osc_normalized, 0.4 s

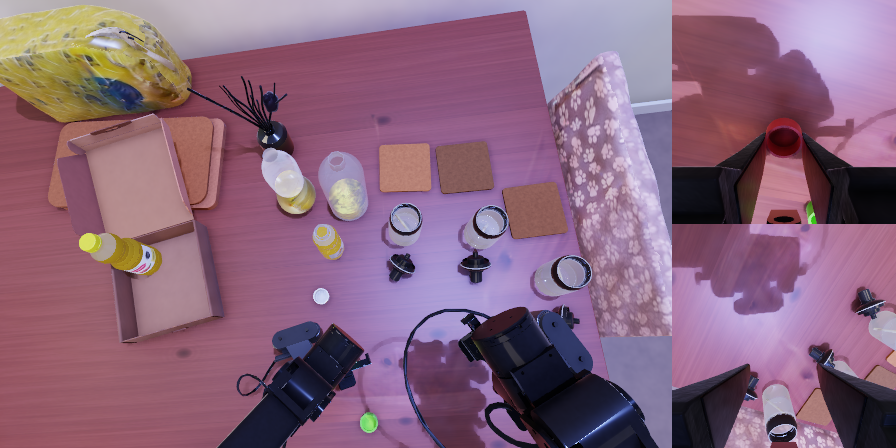R 266 -142 212, 16 8 -98, 80 57 17, 56. L 230 108 29, 1 -1 -100, 33 -94 1, 28. Camera 298 -5 851, 25 12 -96, 1 -99 -12

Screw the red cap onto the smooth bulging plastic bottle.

[0.031, 0.049, -0.030, 0.039, -0.333, 0.312, -0.27, 0.076, -0.080, 0.139, -0.346, -0.086, -0.092, 1.00]
